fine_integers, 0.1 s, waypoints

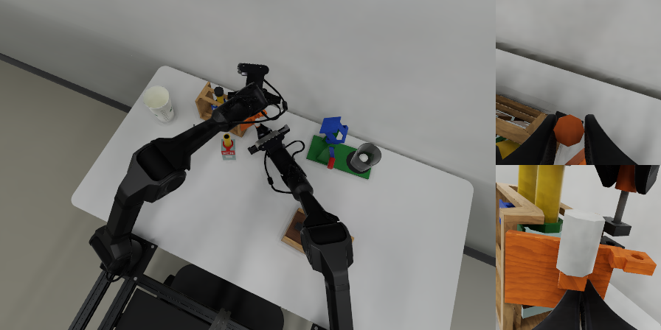R 516 134 71, 58 82 -6, 81 -56 18, 0. L 556 161 155, 56 19 -81, 31 -95 0, 17. Camera 109 -19 869, 31 14 -94, 42 -91 0
51572,13416,7067,-16601,-10571,-17200,0,55574,16103,15476,-28594,-4567,-9281,1653

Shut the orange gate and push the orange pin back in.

52693,15082,6616,-15488,-11738,-15903,0,55407,16025,15873,-28722,-4560,-9235,0
